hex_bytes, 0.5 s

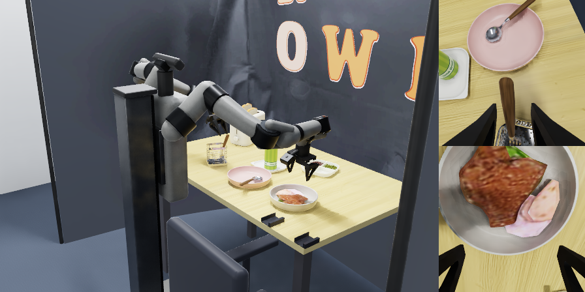R 321 722 1647, -5 100 6, -66 -8 75, 89. L 18 663 2001, 37 72 -58, -90 12 -42, 33. Base. Camera 843, 0 34 94, 100 0 0

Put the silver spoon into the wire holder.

800800800800800800035AED80D70976A63A9C49EC800800800
